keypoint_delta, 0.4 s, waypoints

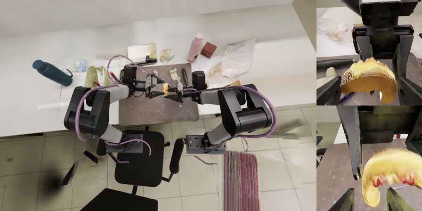R 19 641 232, -97 23 2, 3 3 100, 33. L -4 612 256, 98 22 -1, -1 0 -100, 60. Camera 748, -4 97 25, 100 4 0

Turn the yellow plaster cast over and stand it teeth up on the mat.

R500499501500501517499499484 L500500500500500506500500494
